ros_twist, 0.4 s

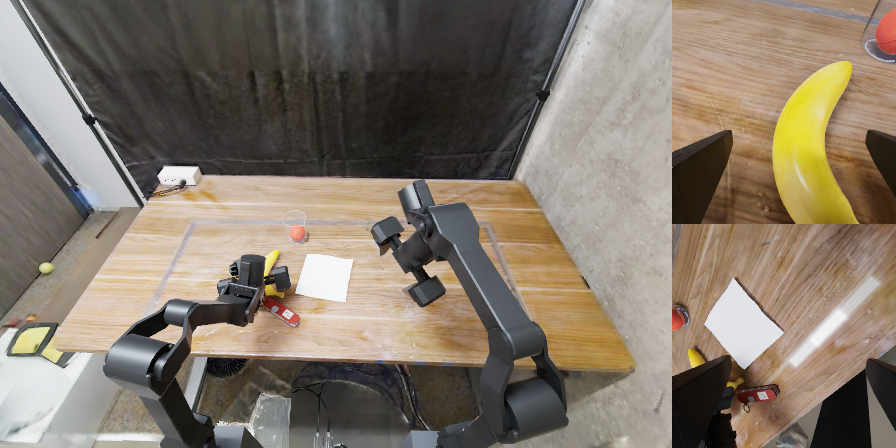R 327 -142 220, 29 21 -93, -78 -52 -36, 86. L 430 212 41, 79 14 -59, 23 -97 8, 86. Camera -87 -27 790, 70 2 -71, 2 -100 -1

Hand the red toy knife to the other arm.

right_twist: {linear: {x: 0.000, y: 0.000, z: 0.000}, angular: {x: 0.00, y: 0.00, z: 0.00}}
right_gripper: {position: 0.086}
left_twist: {linear: {x: -0.047, y: -0.008, z: 0.105}, angular: {x: -0.36, y: 0.50, z: 0.19}}
left_gripper: {position: 0.086}
